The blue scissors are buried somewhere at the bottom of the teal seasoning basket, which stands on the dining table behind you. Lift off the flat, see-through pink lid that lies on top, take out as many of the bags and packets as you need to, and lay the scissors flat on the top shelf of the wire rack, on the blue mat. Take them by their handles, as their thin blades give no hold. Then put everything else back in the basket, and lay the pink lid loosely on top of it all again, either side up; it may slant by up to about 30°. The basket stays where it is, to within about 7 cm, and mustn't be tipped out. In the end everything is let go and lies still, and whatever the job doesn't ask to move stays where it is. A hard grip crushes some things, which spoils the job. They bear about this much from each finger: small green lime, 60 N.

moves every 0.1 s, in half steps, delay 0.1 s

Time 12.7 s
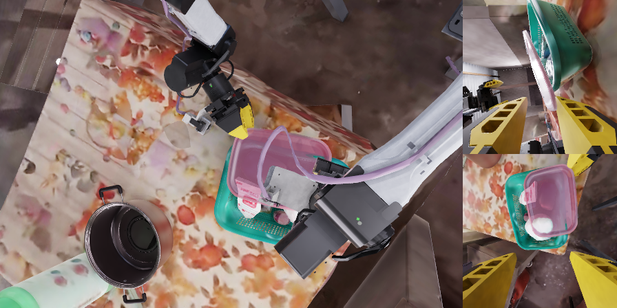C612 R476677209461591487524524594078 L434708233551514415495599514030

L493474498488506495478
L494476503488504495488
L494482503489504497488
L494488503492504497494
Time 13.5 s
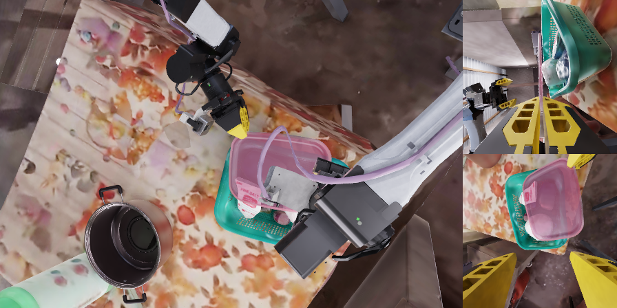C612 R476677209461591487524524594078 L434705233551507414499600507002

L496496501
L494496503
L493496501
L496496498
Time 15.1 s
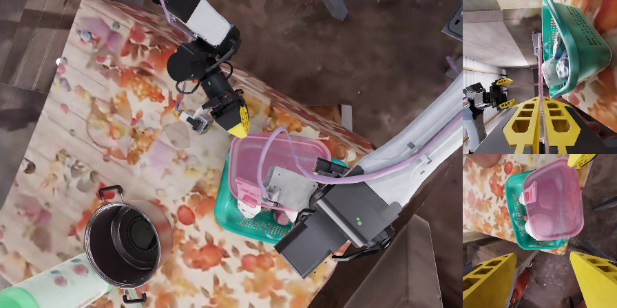C612 R476677209461591487524524594078 L433704233550506414499600506002

L434468516500518500498
R499500499 L401470530501528499498
R497502497 L380478540503534497498
R486508491501498499500 L362492556504540496498
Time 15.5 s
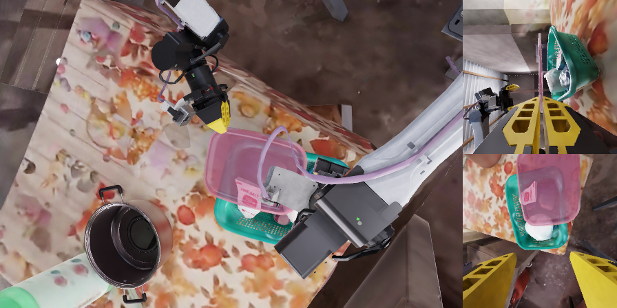C612 R476677209461591487524524594078 L418698238537505407497600504002

R475516484500496497500 L355498566503542495498
R456532472499494496500 L357504580503542495498
R441550467500492494500 L362506586502542496498
R425558465499490496494 L370514595502542496498
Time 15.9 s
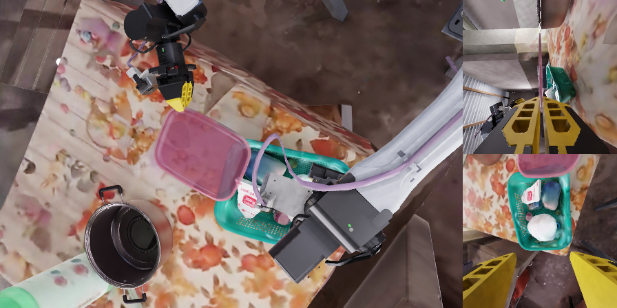C612 R473680205464592486522524595078 L393698251511505401500600505002

R417562464497488497494 L375522601502542496498
R417562467495488497495 L385534608502542496498
R417560467493486498500 L390548614502542496498
R417564470492486500500 L400554622502540496498
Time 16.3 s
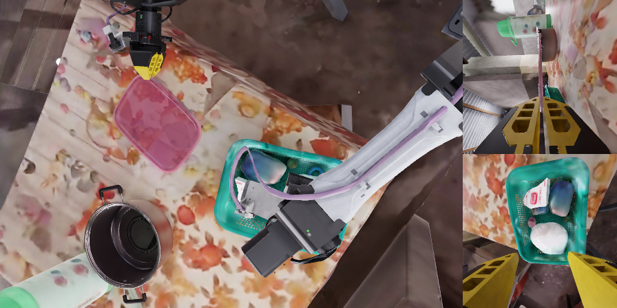C612 R462690200467593484520523595072 L374700267489505401501600505002

R418566474493486501500 L408554628500540497498
R425564479493486501500 L424544619500536500498
R432560481493486501500 L439538609501532501498
R448544487494490500500 L459526574500522503498
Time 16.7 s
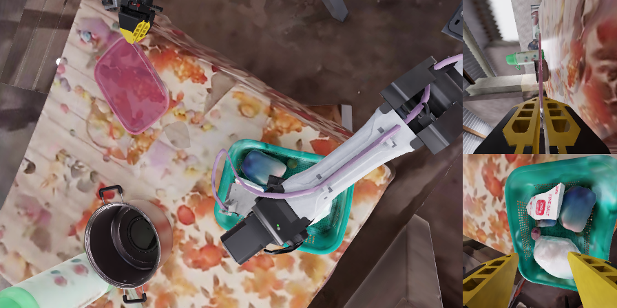C612 R452700197470593480515525596071 L359707289464506407505600505002

R459530491496492501500 L473522551500516503498
R472516496497494503500 L486516523501506501498
R480510499 L494512508
R484508501 L497510503
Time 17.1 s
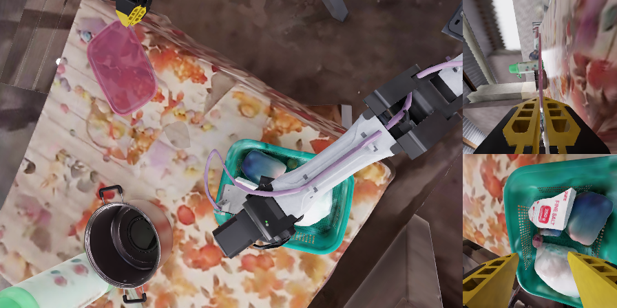C612 R447704195471593478512527596071 L355709297456506410504600504002

R486508502 L497510500
R484510503 L497510500
R486510505 L497510500
R487510504 L497510500
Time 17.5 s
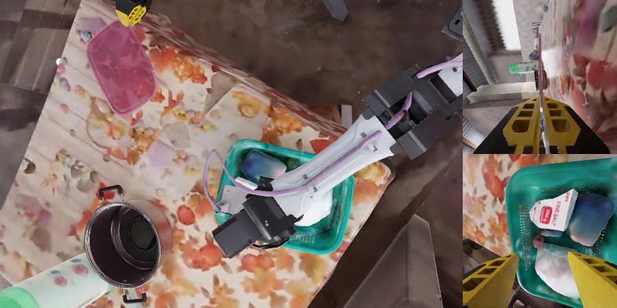C612 R447705195470593477511528596071 L355709297456506410504600504002

R491508502 L497510500
R496504501 L499508501
L500504500
hold
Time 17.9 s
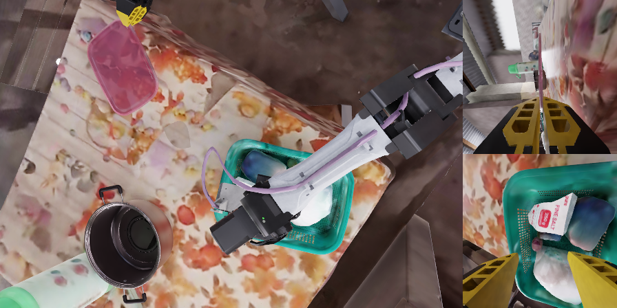C612 R445706195470593477511527596071 L354710297456506410504600505002

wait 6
R507494505499502499500
R512488508497502497500
R530482519495504491511
R547474528494508487511
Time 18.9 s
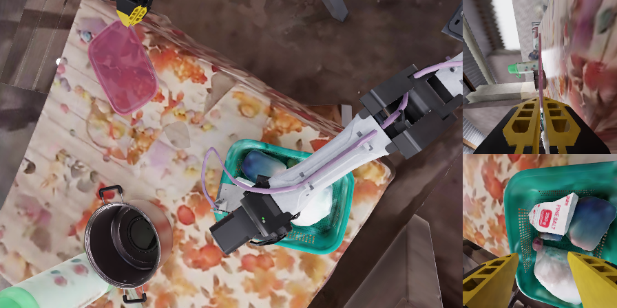C612 R446706195471593476511528595073 L354710297456506410504600505002

R571466541491510484514
R585452544487514485509
R589458539487514485508
R579468531486514488500
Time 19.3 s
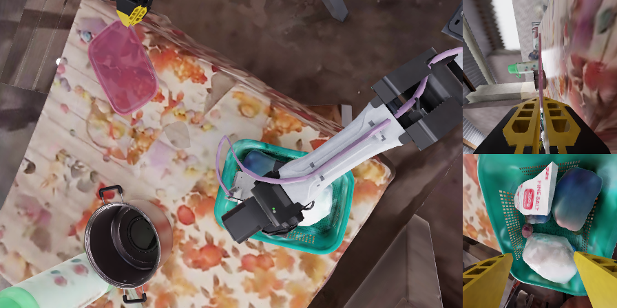C612 R456706202479595476517527595090 L354710297456506410504600505002

R557482519488512492500
R547494514491508492500
R529490506493506495500
R518484500494504500500
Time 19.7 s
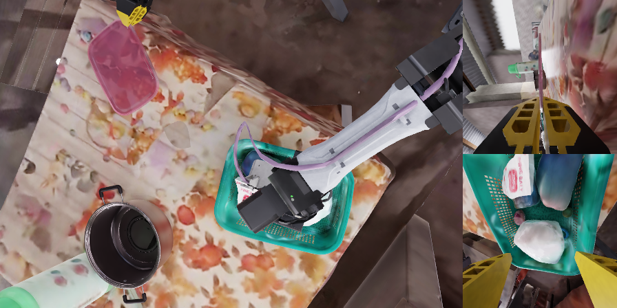C612 R464705206483595474522529593092 L354710297456506410504600505002

R513480499496504501500
R514480501
R514480504
R514480504
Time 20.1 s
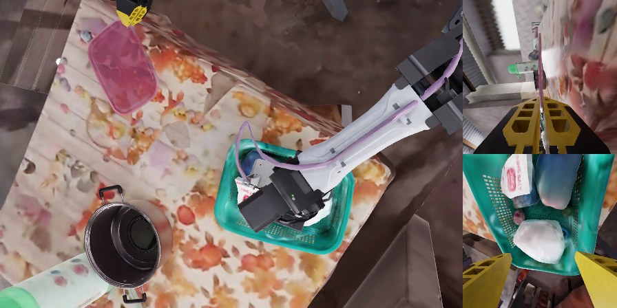C612 R465705206483595474524530592092 L354710297456506410504600505002

R511482503
R508490503
R507500502
R506506500
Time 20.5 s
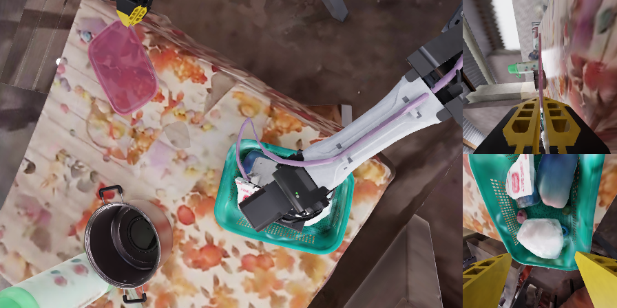C612 R465702206482594472525532592092 L354710297456506410504600505002

R503506500
R501504499
R501504499
R501504499
R501504499
R501504499
R501504499
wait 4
R499502499501492501500
R497502497501484504500
R493502493505466509500
R491502487506450513500
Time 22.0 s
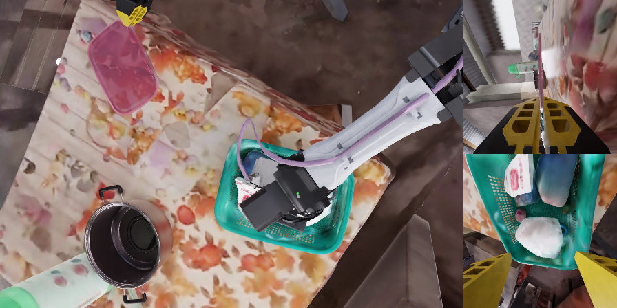C612 R466702206482594472521531593092 L354710297456506410504600505002

R487500482509430519500
R484500479510416523500
R484500479510406526500
R484502479510402529500
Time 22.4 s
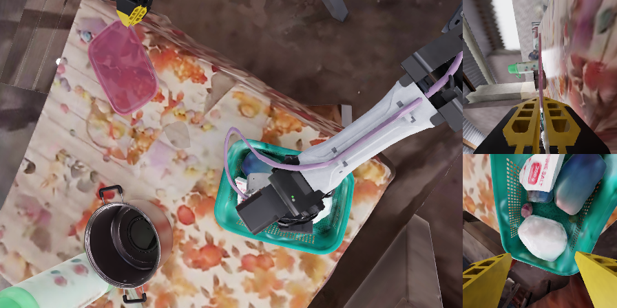C612 R465702204484594470489528595092 L354710297456506410504600505003

R485502481510400529500
R484502482511398530500
R485502484507406529500
R487502485507414526500
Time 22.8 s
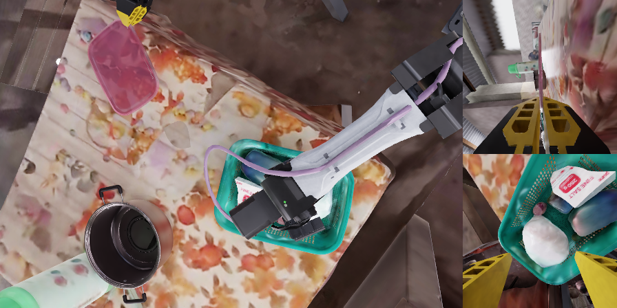C612 R463702200486594468444520580092 L354710297456506410504600505003

R491504490505432520500
R489502491503448516500
R493504495501468510500
R495502497500480506500
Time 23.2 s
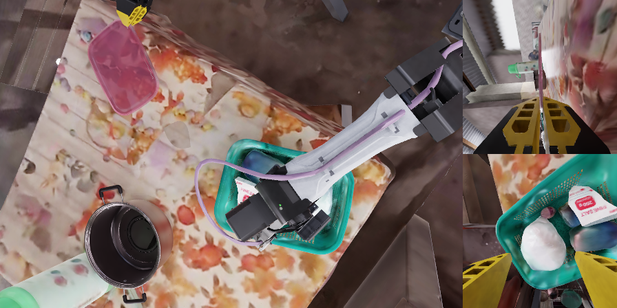C612 R463702199488593466420511559092 L354710297456506410504600505003

R495502497499490501500
R493502498497494500500
R493502498
R493502498
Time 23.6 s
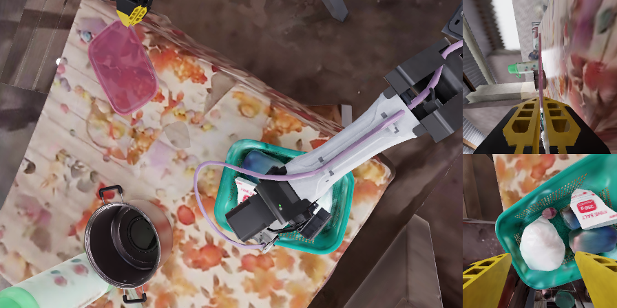C612 R463702199488593466417510554092 L354710297456506410504600505003

R493502498
R494502500
R494500503
R496500504
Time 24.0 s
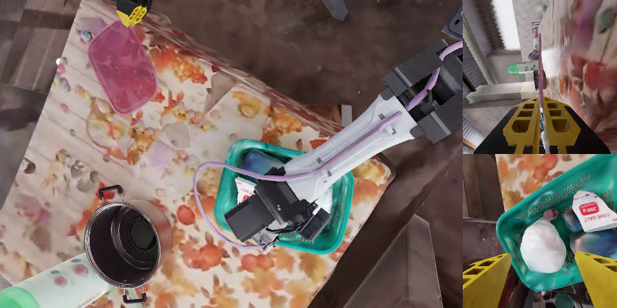C612 R463703198489593465416510553092 L354710297456506410504600505003

hold
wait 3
R499506493501500501500
R496514487503500503500
R492530473507498507500
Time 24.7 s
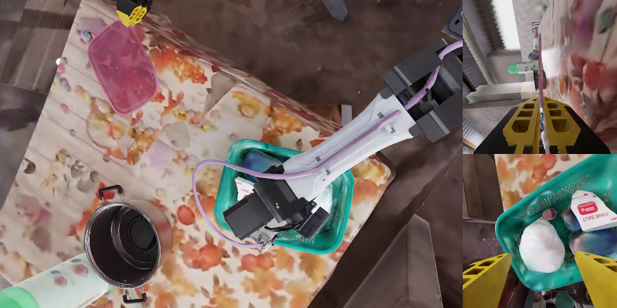C612 R462703199489593465416511553092 L354710297456506410504600505003

R488544460509498510500
R486554454512498513500
R489558451511498515500
R486550464506500513500
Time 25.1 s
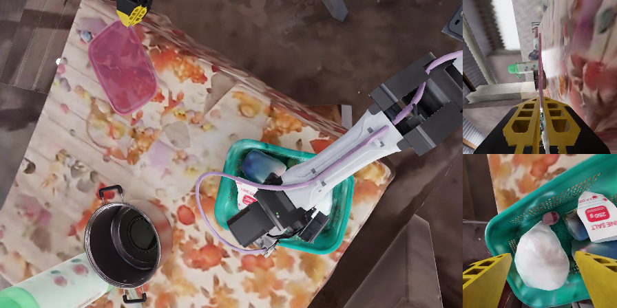C612 R461711194488594468415507552092 L354710297456506410504600505003

R483544475504504510500
R484534485502506509500
R491534490503504506500
R497528494503504506500
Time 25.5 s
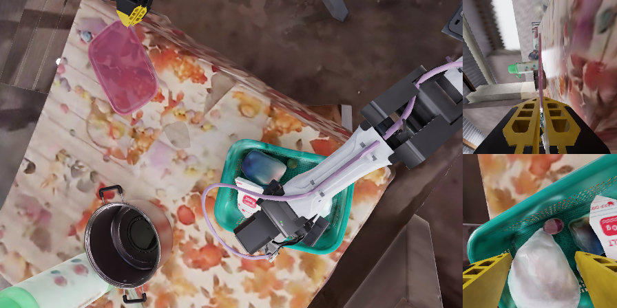C612 R459717190486594469414504551092 L354710297456506410504600505002

R501524499504504504500
R506522500504504502500
R506514500
R507514499
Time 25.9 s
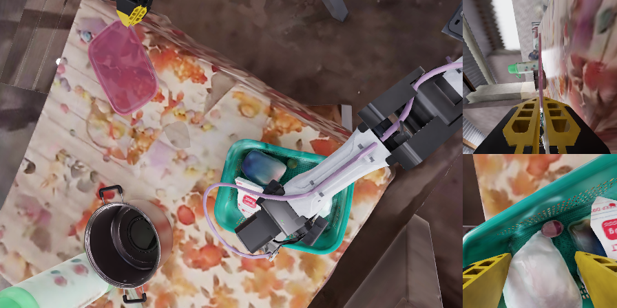C612 R458719190484594469414503551092 L354710297456506410504600505002

R508514500
R508514500
R508512500
R506506500
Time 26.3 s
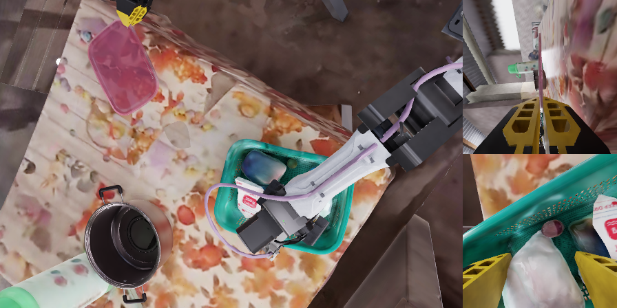C612 R459720190484594470415502552092 L354710297456506410504600505002

R501504501
hold
hold
hold
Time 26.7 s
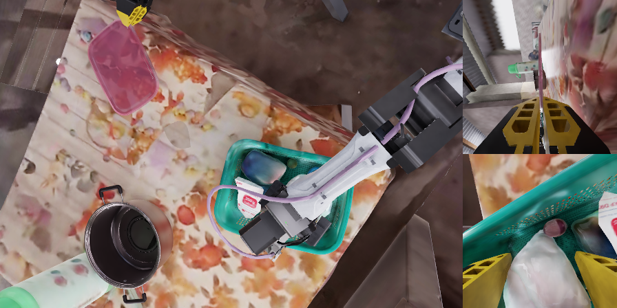C612 R459721190484594470415502552092 L354710297456506410504600505002

hold
R499498501500500500492
R500498500500500500492
R500498500500500500484
R500498500500500500484
R500498500500500500484
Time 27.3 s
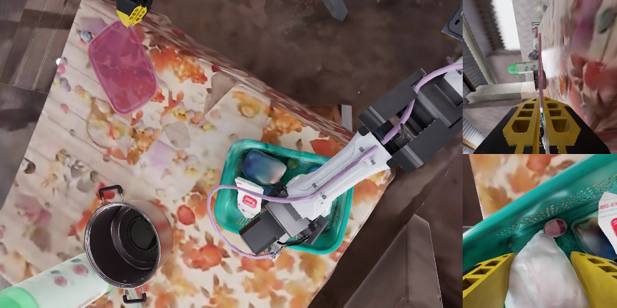C612 R459721190484594470415502552078 L354710297456506410504600505002

R499498501500500500484
R498500504501500501485
R498500504503500500487
R500500506503500500489
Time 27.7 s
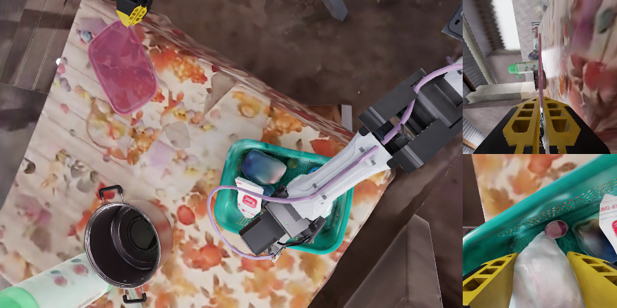C612 R459720189484594469415503552068 L354710297456506410504600505002

R498500507503500500491
R498502507503500500492
R500500506503500500492
R501498504
R500496506
R501484507
R502474509
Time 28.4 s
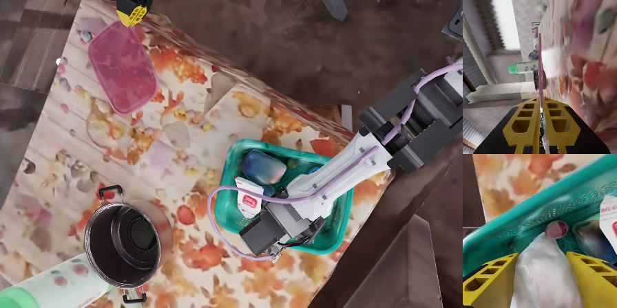C612 R460720189484594469415503552066 L354710297456506410504600505002

R504462507
R504450507
R503448506
R500448506500500503495
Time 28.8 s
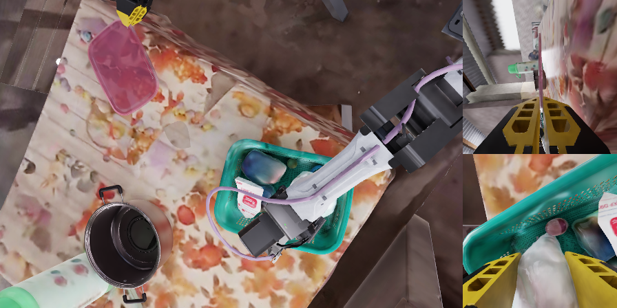C612 R460719190486595471415503552062 L354710297456506410504600505002

R497452500
R495454497494500505500
R495458494493498507500
R495458491491498505500
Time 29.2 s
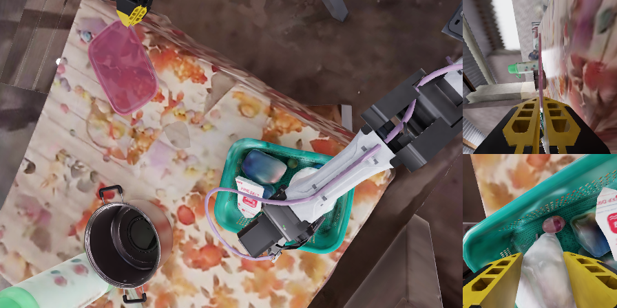C612 R461718191486596474415502553058 L354710297456506410504600505002

R496458490491498505500
R496458490491498505500
R496460490491498505500
R496464490491498505500
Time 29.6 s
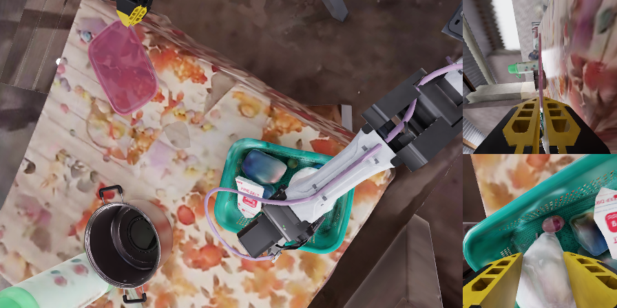C612 R461717192485595474415501553058 L354710297456506410504600505002

R498476491493498504500
R499492493
R500504494
R499508496
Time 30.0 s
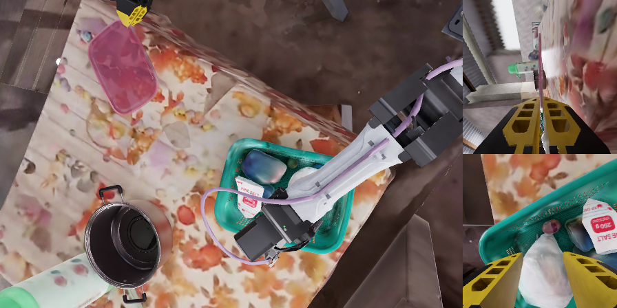C612 R460712191483594471415501552058 L354710297456506410504600505002

R500508497
R499508499
R499508499
R500508500
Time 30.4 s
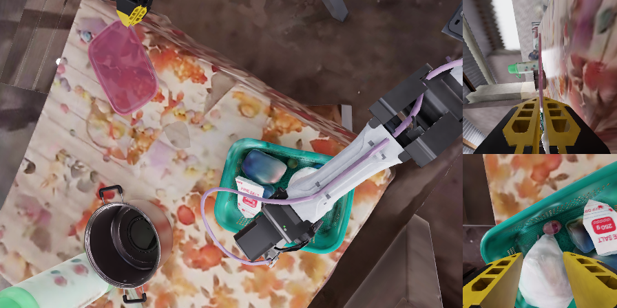C612 R460712190483594470415501552058 L354710297456506410504600505002

R500508500
R501508501
R501510501
R501510501
R501508501
R501508501
R501508501
R501508501
R501508501
R495504507501498499500
R489498512503494500500
R468490521503486503509
